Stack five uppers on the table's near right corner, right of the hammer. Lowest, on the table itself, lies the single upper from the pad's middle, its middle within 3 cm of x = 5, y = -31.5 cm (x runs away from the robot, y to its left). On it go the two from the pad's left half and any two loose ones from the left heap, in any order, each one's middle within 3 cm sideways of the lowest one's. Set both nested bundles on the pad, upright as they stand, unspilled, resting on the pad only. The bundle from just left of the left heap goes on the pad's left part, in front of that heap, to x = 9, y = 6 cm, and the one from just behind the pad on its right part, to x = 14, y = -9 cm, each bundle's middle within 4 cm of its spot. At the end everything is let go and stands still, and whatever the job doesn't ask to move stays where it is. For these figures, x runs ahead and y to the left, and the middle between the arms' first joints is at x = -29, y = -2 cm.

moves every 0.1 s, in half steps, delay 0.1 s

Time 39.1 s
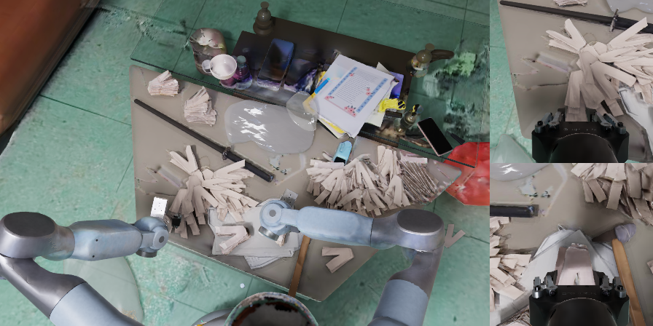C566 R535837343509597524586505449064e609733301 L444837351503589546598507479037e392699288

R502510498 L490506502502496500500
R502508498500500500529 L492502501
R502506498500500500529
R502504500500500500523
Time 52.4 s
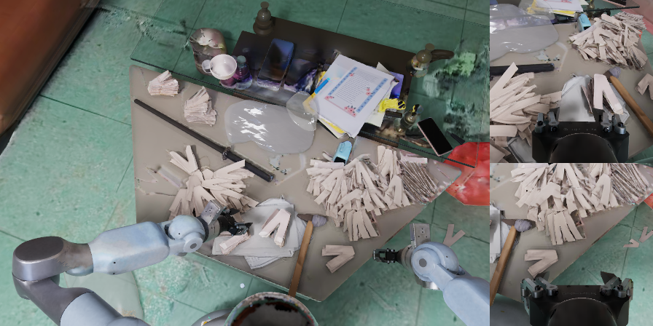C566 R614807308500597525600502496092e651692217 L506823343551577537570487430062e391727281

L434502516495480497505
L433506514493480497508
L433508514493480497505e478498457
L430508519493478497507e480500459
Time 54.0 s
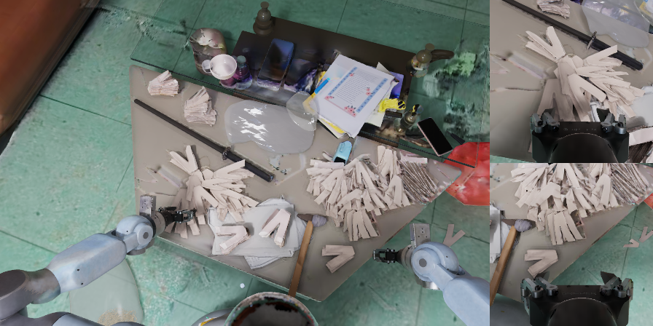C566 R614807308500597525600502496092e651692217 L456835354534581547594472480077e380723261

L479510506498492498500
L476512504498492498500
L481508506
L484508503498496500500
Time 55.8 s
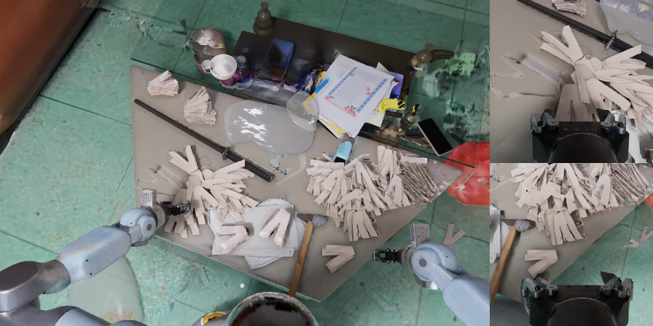C566 R614807308500597525600502496092e651692217 L449843363525584548597480484077e384728266

L499522504
L498514498500500500464
L502506498500500500464
L502502500500500500474
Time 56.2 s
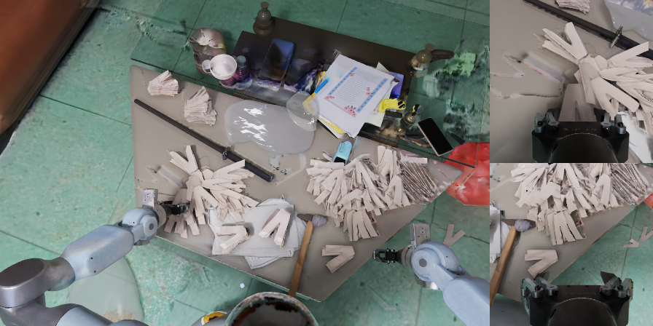C566 R614807308500597525600502496092e651692217 L449847364524584548597481484063e385730268

L502502500500502500482
L504502499500502500482
L502502498498500500482
L500490500
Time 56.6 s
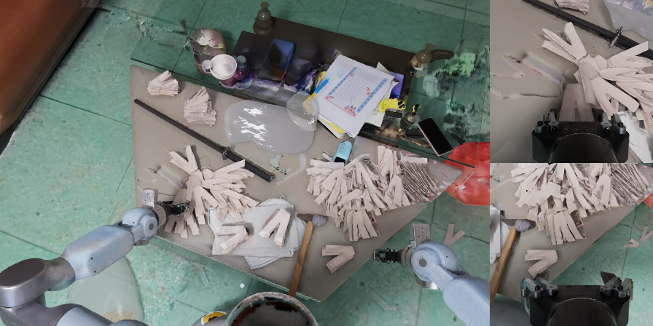C566 R614807308500597525600502496092e651692217 L449847364525584548597481484060e385730268

L500478500
L485470495
L470470489
L473456487e479478463
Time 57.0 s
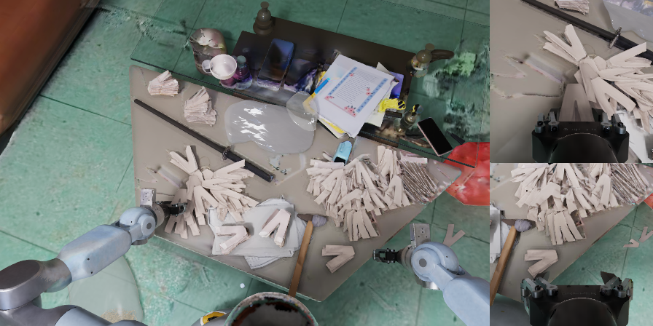C566 R614807308500597525600502496092e651692217 L447844362524585547597481484060e383728266

L486440488e479476461
L501458494
L502486498
L504500497
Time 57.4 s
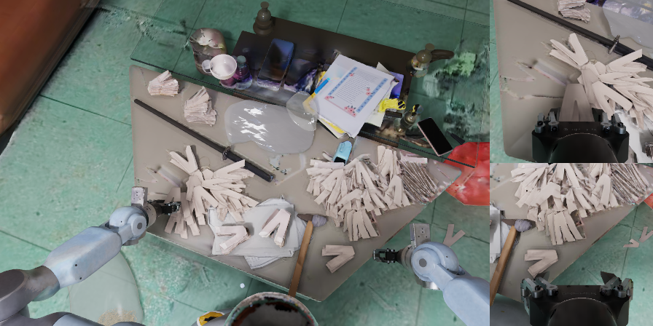C566 R614807308500597525600502496092e651692217 L444836361524584548597481484060e380724261

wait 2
L527488491502506500490
L554476484504514499490
L570470481504516499490
L568470481504516499490
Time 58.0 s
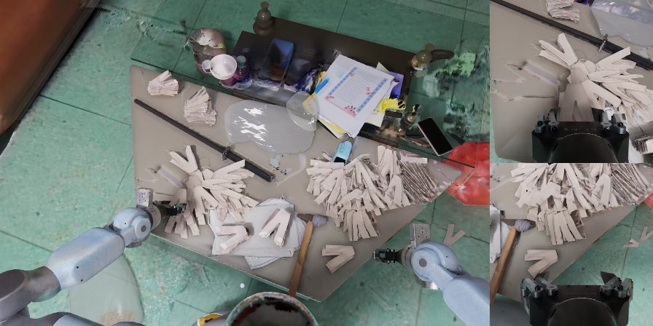C566 R614807308500597525600502496092e651692217 L450833359527584547596481479060e380724261

L570472481504516499490
L570474481502516500490
L574476480502516500490
L572476483504516499490
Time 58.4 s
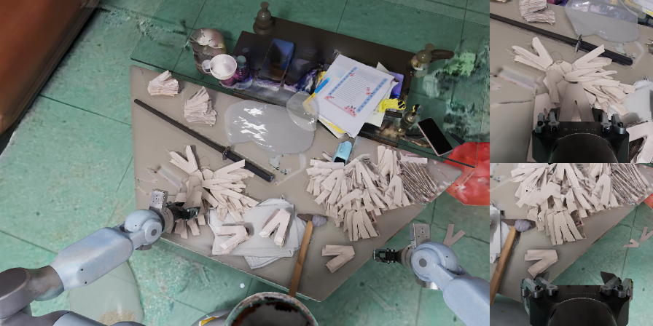C566 R614807308500597525600502496092e651692217 L464828355532583546593482468060e381724262

L574480480504518499490e510522508
L572484481504518499490e512524510
L574486480504516497490
L572490481504514499490
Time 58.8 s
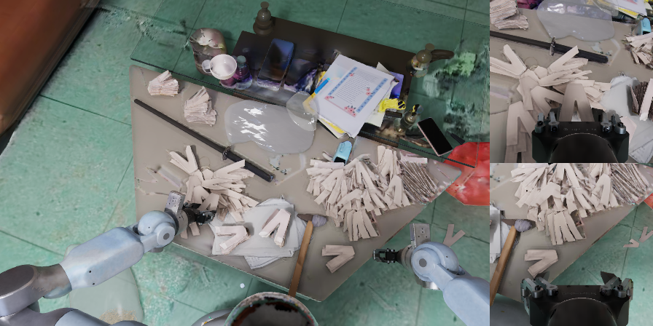C566 R614807308500597525600502496092e651692217 L478824351538582544588482457060e383728265

L574492480504516499490
L576494480504516499490
L572496483504516499490
L574496480502516500490
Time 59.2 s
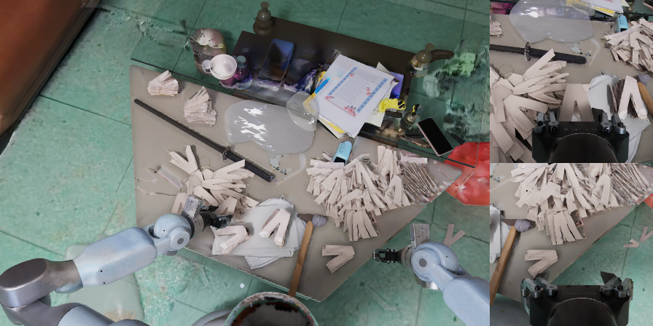C566 R614807308500597525600502496092e651692217 L493823347542580542583483447060e387732270

L572496481502516500490
L574496482504516499490
L570498481504516499490
L570498481504516499490
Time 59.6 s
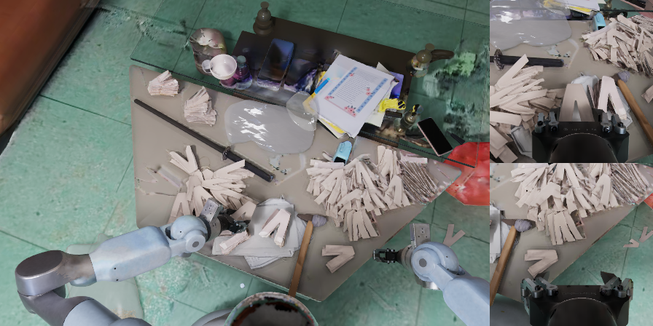C566 R614807308500597525600502496092e651692217 L507823343547579538577484438060e392737276

L570498483504516499490
L570500485504516501490e537508546
L568500485502514502490e539502548
L568498485502514500490
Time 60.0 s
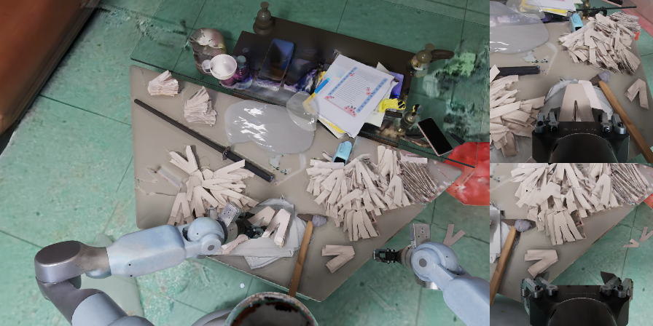C566 R614807308500597525600502496092e651692217 L522822339552579534569485429060e399741283

L568500483504516499490
L568500483504516501490
L568500483504516501490e547500546
L569498487504516499490e549494548
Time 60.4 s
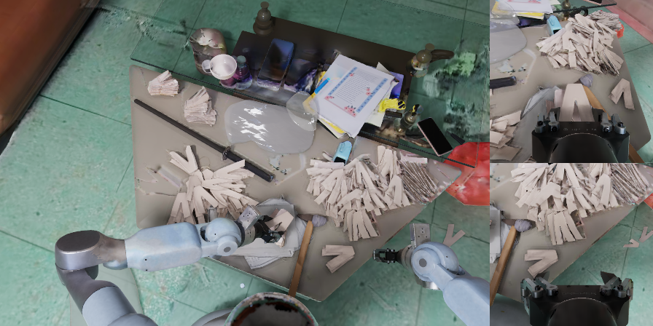C566 R614807308500597525600502496092e651692217 L537822335555578530561487422060e408743291

L567502486504516499490
L567506486504514501490
L568512481502514502490
L568512481504516499490e558492540
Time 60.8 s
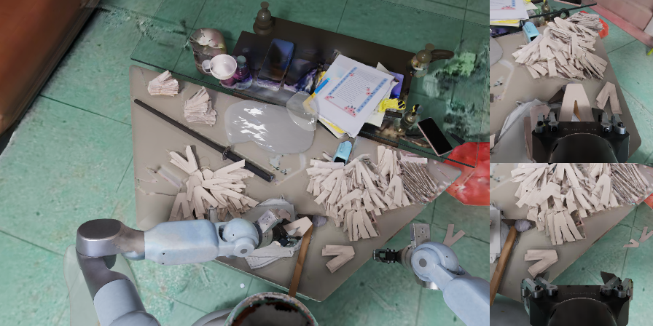C566 R614807308500597525600502496092e651692217 L551822331559577526552488415060e418744299

L564518482504516499490e558486540
L558524483505516503490
L558530481504516501490
L560532481504516501490
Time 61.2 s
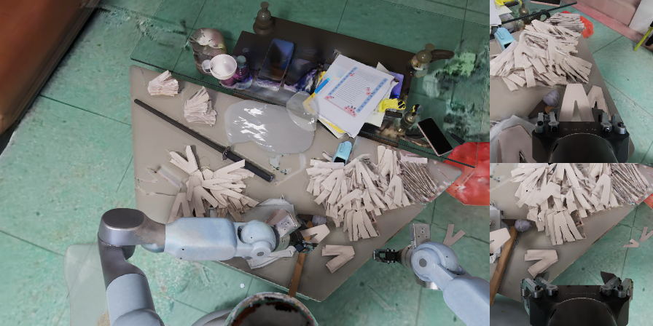C566 R614807308500597525600502496092e651692217 L565826327562576520542490410060e430744305

L556538482502514502490
L557538477502514500490
L553542480504514501490e562504515
L553544480504516501490e563504513
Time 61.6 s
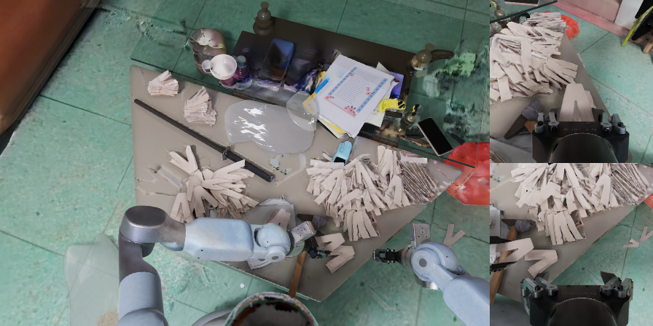C566 R614807308500597525600502496092e651692217 L577832322564575515531492405060e441746308

L531526492504510501490
L518530501502504502490
L522536496
L524538489500504500490
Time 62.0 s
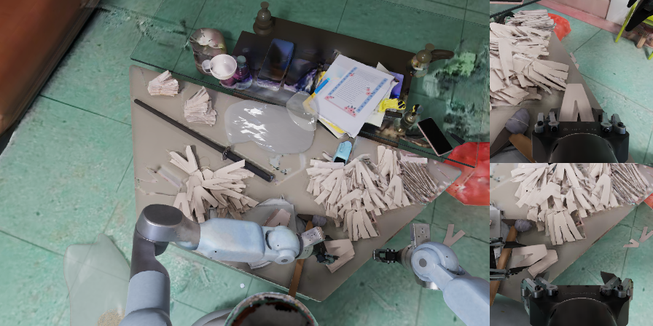C566 R614807308500597525600502496092e651692217 L585838319565575512525494403060e450748309

L513524495
L505522503
L507524503
L506526499
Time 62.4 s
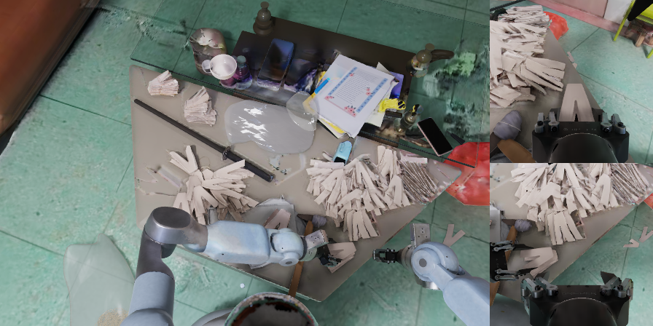C566 R614807308500597525600502496092e651692217 L588843319565575511524494403060e454750308

L504520499e506522487
L502516500e501520486
L504514499
L503514504
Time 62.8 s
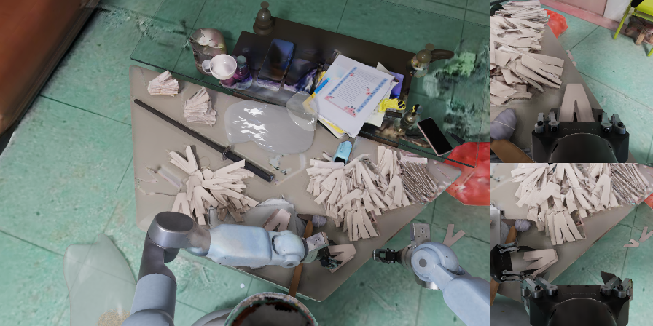C566 R614807308500597525600502496092e651692217 L588847318565575511524494403060e455753306

L504512501
L502512502
L502508500500500502515
L500504500500500502515e501510494
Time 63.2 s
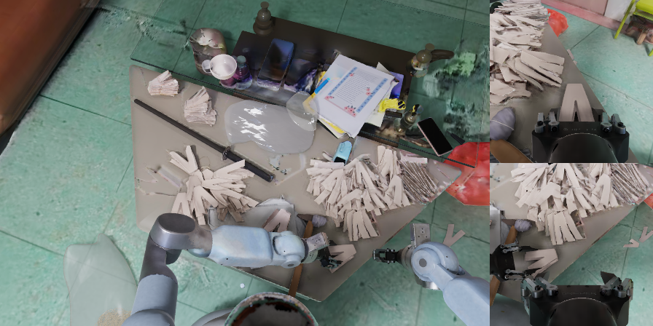C566 R614807308500597525600502496092e651692217 L589849318565575511524494403060e456754305

L500502500500500500513e497508494
hold
L499502504
L498502502
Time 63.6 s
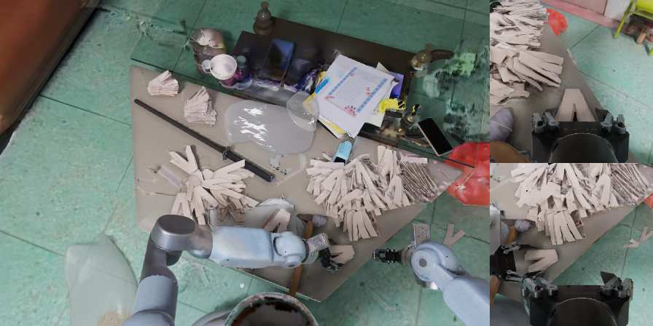C566 R614807308500597525600502496092e651692217 L589849318565575511524494403074e456755305

hold
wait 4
L494472499
L487442498
L490422502
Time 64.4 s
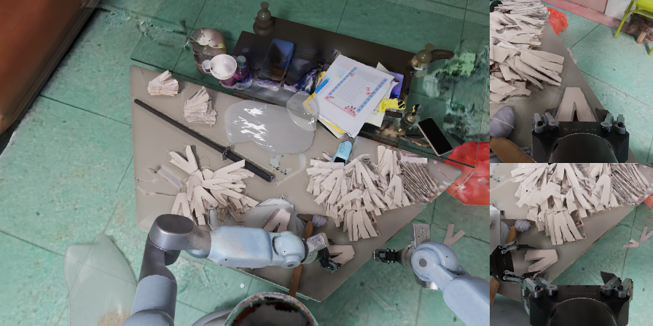C566 R614807308500597525600502496092e651692217 L588847318564576511524494403074e455754305

L493420497
L491422496
L493422495
L498450498
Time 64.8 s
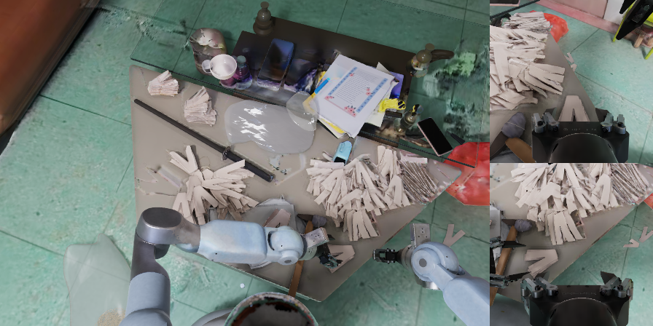C566 R614807308500597525600502496092e651692217 L585832318564576511524494403074e449749308

L502478500
hold
hold
hold
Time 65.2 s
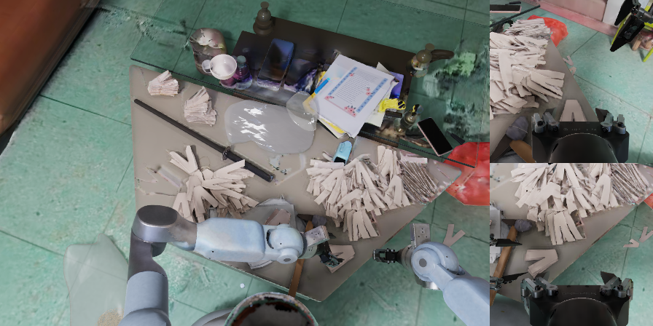C566 R614807308500597525600502496092e651692217 L585828317565575511524494403074e447748309

hold
hold
hold
hold
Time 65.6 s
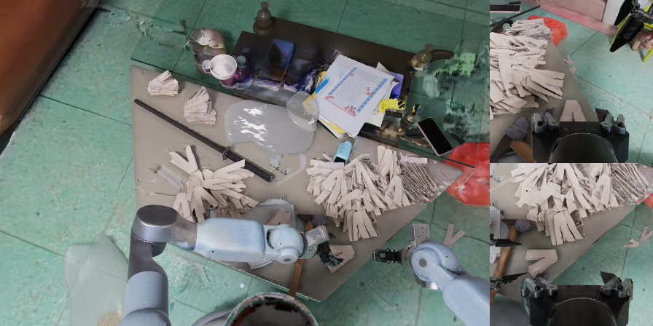C566 R614807308500597525600502496092e651692217 L585828317565575511524494403074e447747309

hold
hold
hold
hold
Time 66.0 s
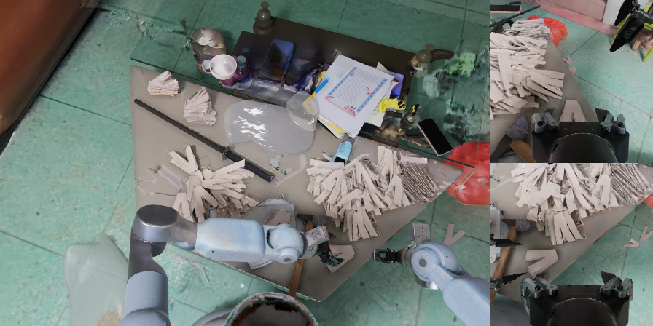C566 R614807308500597525600502496092e651692217 L585828317565575511524494403074e447747309

hold
hold
hold
hold
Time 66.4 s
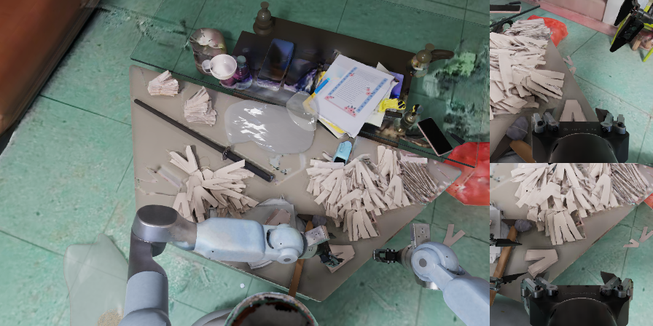C566 R614807308500597525600502496092e651692217 L585828317565575511524494403074e447747309

done
